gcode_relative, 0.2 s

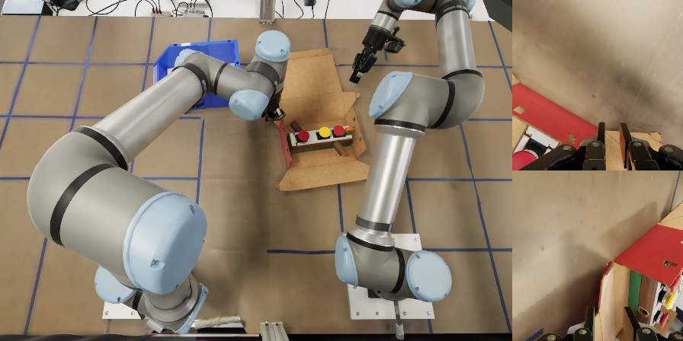R 664 -314 84, -70 37 -62, -67 -3 74, 29. L 479 10 145, -1 0 -100, 76 65 0, 16. Camera 28 52 959, 31 -1 -95, 0 -100 1

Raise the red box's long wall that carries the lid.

T1 G91 G1 X-0.2 Y0.1 Z-1.1 A-0.1 B-0.2 C0.3 S29.2
T2 G91 G1 X0.0 Y0.0 Z0.0 A0.0 B0.1 C0.2 S16.5
